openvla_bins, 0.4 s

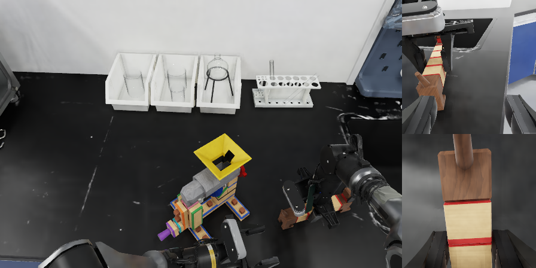R 280 196 758, -2 67 74, -26 -72 65, 31. L 148 252 658, 95 -9 28, 24 79 -56, 55. Camera 766, 0 -65 -76

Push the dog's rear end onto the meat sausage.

128 132 133 128 125 129 0 128 128 128 128 128 128 144
